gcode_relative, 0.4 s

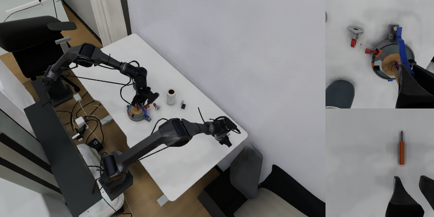R 544 -435 66, 33 1 -95, -1 -100 -2, 33. L 318 -23 131, -9 -1 -100, -95 -29 9, 13. Camera -2 -611 1095, 34 43 -84, 78 -62 0

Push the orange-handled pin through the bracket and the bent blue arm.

T1 G91 G1 X0.2 Y0.2 Z0.1 A0.0 B-0.1 C0.1 S33.6
T2 G91 G1 X0.4 Y0.3 Z0.1 A0.0 B0.0 C0.0 S0.0
